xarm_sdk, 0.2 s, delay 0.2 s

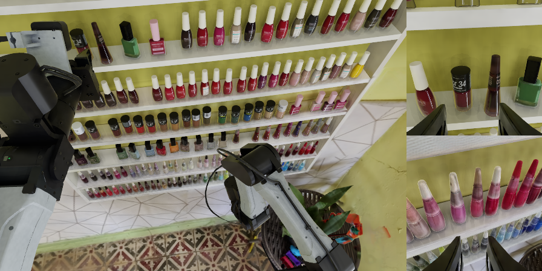R 397 -178 -206, 87 -32 -38, -35 -94 0, 23. L 399 217 367, 100 -5 -7, -5 -100 -2, 43. Camera -28 40 677, 57 -9 -82, -15 -99 0
right.set_servo_cartesian([397.2, -177.7, -205.5, 179.9, -67.8, -20.1])
right.set_gripper_position(196)
left.set_servo_cartesian([398.6, 216.7, 367.4, -162.9, -85.7, -20.0])
left.set_gripper_position(373)

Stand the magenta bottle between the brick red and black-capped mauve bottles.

right.set_gripper_position(189)
left.set_servo_cartesian([419.0, 225.8, 347.3, -179.2, -84.5, -1.1])
left.set_gripper_position(374)
